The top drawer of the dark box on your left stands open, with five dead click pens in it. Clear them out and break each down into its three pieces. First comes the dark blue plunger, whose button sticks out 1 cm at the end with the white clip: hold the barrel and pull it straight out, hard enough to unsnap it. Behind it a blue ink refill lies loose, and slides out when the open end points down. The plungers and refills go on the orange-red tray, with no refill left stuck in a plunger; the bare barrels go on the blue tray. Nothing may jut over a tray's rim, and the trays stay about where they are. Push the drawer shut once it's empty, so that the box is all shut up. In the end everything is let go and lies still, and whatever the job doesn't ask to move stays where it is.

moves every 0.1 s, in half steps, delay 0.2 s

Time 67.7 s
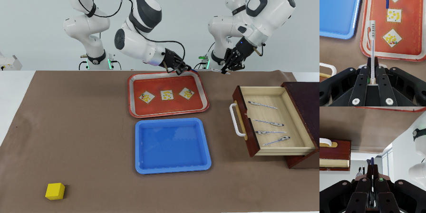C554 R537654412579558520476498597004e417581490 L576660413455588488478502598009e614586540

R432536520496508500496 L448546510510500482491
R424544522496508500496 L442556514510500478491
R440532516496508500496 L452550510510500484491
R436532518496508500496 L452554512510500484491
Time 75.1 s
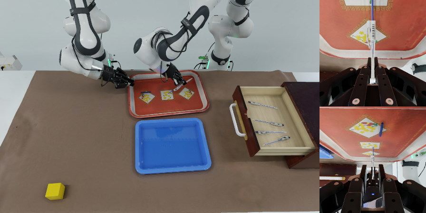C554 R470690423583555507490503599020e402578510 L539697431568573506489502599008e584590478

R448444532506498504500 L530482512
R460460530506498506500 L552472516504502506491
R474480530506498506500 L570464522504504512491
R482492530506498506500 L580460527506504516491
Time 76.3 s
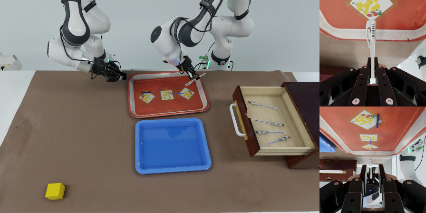C554 R461679425583555508490501599020e399579520 L555688432563577504489503599008e592582500

R498500510 L528494522506502512491
R500502508 L526492522506502510491
R500504506 L524492522506502510491
R500504506 L518496522506502510491
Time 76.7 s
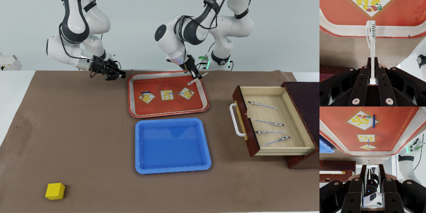C554 R460678426583555508490501599020e399579523 L558687432562578505488503599008e593581504

R500504506 L512500522506502510491
R500504506 L510502520506504508491
R500504506 L508504520506504508491
R500502504 L506504520506502508491
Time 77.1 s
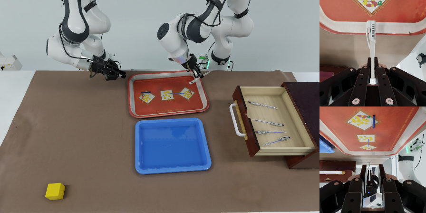C554 R460678426583555508490500599020e399579523 L560686432561579505488503599008e594581507

L506504520506502508491
L506502520506502508491
L506502520506502508491
L506502520506502508491
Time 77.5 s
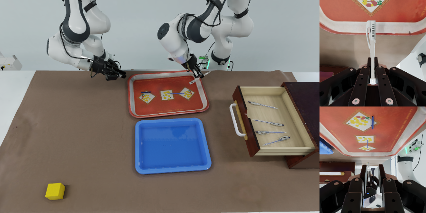C554 R460679427582556509489500599020e399579523 L560686433561579505488503599008e594581507

L506502520504502508491
L506502520504502508491
L508500516504502506491
L506500514504502506491
L504502512504502506491
L504502512504502506491
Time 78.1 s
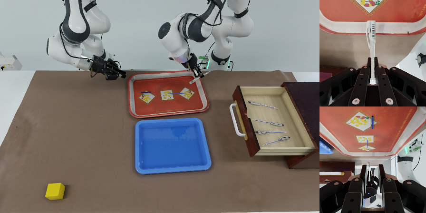C554 R460679427582556509489500599020e399579523 L560686433560580505488502599008e594581508

L504502512504502506491
L504502512504502506491
L504502512504502506491
L504502512504504504491
L504500510
L502498508
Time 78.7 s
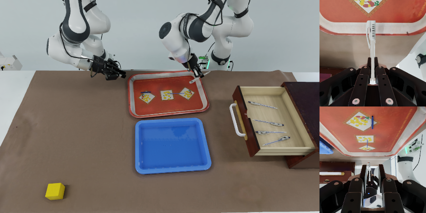C554 R460679427582556509489500599020e399579523 L560686434559580506488501599008e594581509

L500498506
L498500506
L498500504
hold
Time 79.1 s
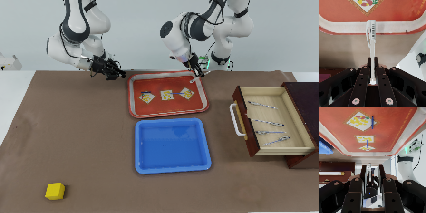C554 R460679427582556509489500599020e399579523 L561686434559581506489500599008e595581510

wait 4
L484506478500500508491
L472512456498500514491
L460516434498500518491
L453518420500500520491
